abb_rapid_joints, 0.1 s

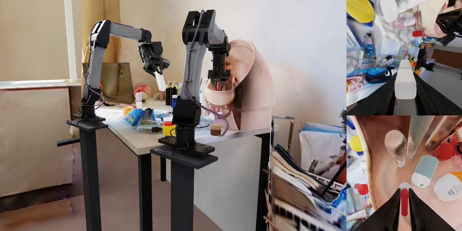R joints 19 108 93 -49 -6 -13, 433 -145 163, 38 24 -89, 55 -84 1, 16. L joints -9 102 95 -79 42 -5, 318 147 225, -5 -67 -74, -8 -73 68, 27. Camera -655 -873 305, 71 67 -20, 69 -73 0
T_ROB_R: MoveAbsJ [18.9,108.3,93.3,-48.7,-5.6,-13.4], vmax, fine, tool0;
T_ROB_R: g_MoveTo 15.6;
T_ROB_L: MoveAbsJ [-8.7,101.9,94.8,-78.9,42.3,-4.6], vmax, fine, tool0;
T_ROB_L: g_MoveTo 27.2;

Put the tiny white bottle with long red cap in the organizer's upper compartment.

T_ROB_R: MoveAbsJ [18.8,109.3,92.3,-48.3,-7.1,-14.0], vmax, fine, tool0;
T_ROB_R: g_MoveTo 0.0;
T_ROB_L: MoveAbsJ [-9.3,100.0,93.7,-80.5,44.9,-4.3], vmax, fine, tool0;
T_ROB_L: g_MoveTo 14.3;
